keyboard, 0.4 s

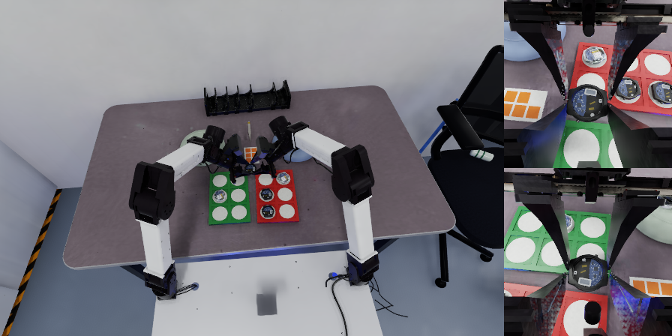R -4 829 554, -69 71 -11, -15 1 99, 49. L -31 829 550, 71 70 11, 16 -1 -99, 46. Camera 919, -1 83 55, 100 1 0

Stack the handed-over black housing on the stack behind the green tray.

R> d12 r1 s2 q1 z12 L> a25 r1 w1 q6 x12
